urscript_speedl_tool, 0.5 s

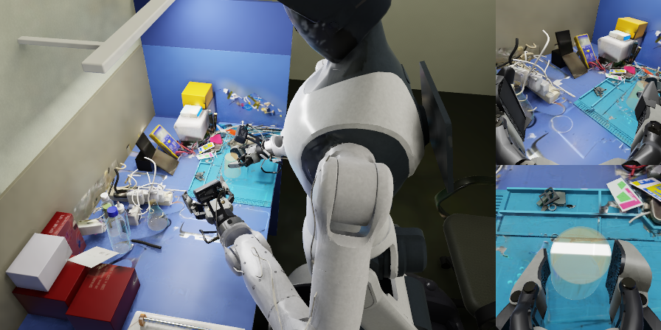R -60 901 1057, -90 43 11, 12 1 99, 58. L -128 748 761, -53 -12 84, 85 -14 52, 104. Camera 959, 0 66 75, 100 0 0

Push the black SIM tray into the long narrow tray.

speedl(in_tool([0.001, 0.000, 0.000, 0.00, 0.01, 0.00]), a=5) # right
rq_move(65) # right
speedl(in_tool([0.000, 0.000, 0.000, 0.00, 0.00, 0.00]), a=5) # left
rq_move(33) # left
